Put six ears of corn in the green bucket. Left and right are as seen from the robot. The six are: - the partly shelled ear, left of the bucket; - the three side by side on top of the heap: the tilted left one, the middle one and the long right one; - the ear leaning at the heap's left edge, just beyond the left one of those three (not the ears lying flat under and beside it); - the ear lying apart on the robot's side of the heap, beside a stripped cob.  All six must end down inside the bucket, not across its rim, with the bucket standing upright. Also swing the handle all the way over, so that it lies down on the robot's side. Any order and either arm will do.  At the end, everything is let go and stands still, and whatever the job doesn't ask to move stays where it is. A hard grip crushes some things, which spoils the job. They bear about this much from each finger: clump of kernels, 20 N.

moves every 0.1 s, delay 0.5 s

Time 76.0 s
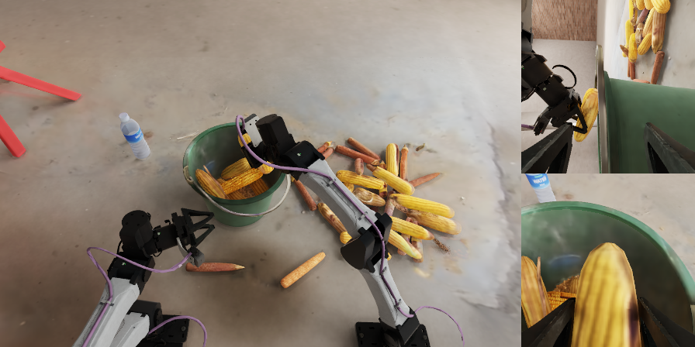C556 R492685394452560565577493564047 L470690335589514543490599489054

R490453496510496511490
R491453496509496511490
R493456496509497510490
R497460496507498508490
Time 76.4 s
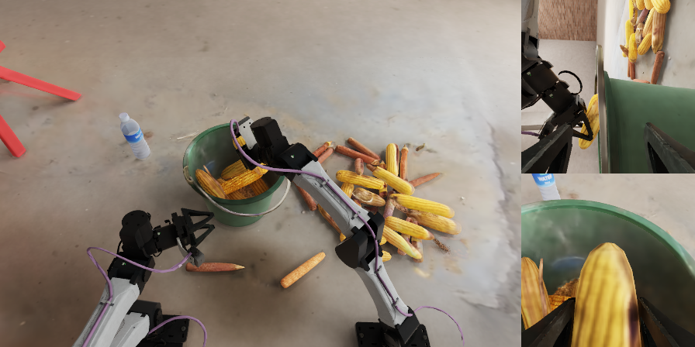C556 R489686395451559564575492565047 L470690335589514543490599489054

R499467496506499506490
R501474495504499504490
R502482496503500502490
R501492497
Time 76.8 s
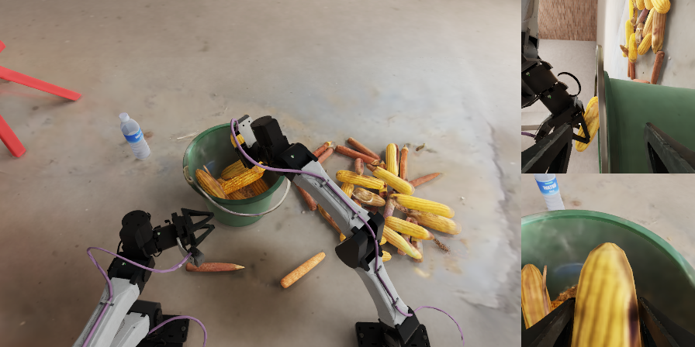C556 R488685396448556565575492566047 L470690335589514543490599489054

hold
R500508500
R500509501
R501509502
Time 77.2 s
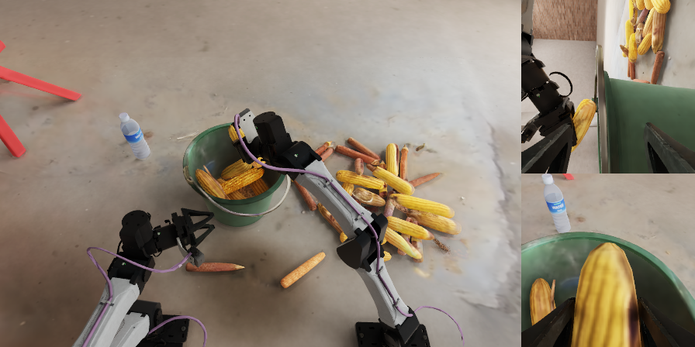C556 R487676396444548567574493567047 L470690335589514543490599489054

R501509501
R500509501
R500509501
R500507501
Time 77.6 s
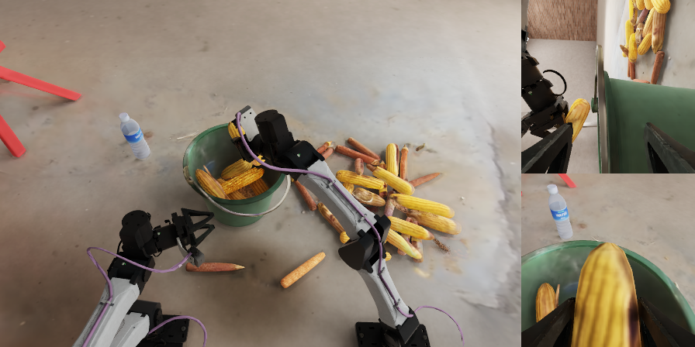C556 R486673395443546568574493567047 L470690335589514543490599489054

R500506501
R500506501
R500506501
R500506501
R500505501
R500505501
R499504501
R494510500498499500490
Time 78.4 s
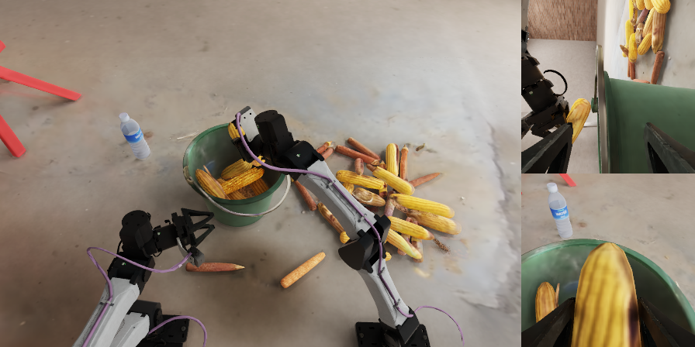C556 R486673395443547567574493567047 L470690335589514543490599489054

R489515500497498501490
R479534497493496499490
R471553494490494498490
R466572490486493496490
R466583486483493495490
R472578488484494495490
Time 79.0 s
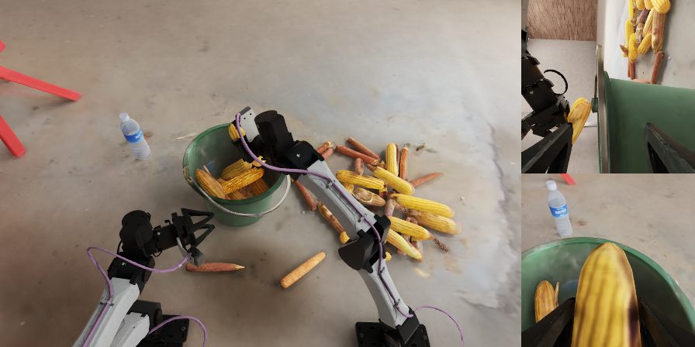C556 R487674394443548567574493567047 L470690335589514543490599489054

R479571490485496495490
R487555495488497497490
R492538499492499500490
R496521499495499501490
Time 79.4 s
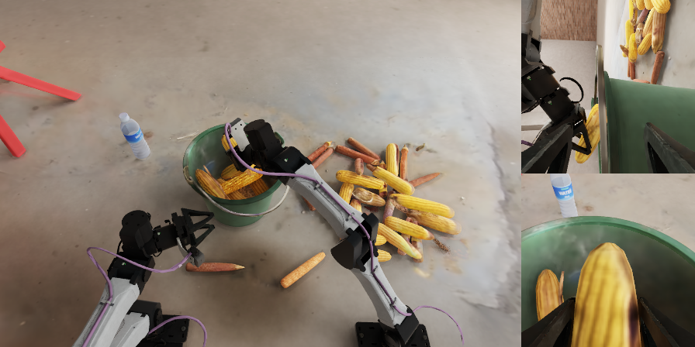C556 R480688393443555561571495571047 L470690335589514543490599489054

R498514498496499501490
R498509499497499502490
R498506499497500502490
R497503499498500502516
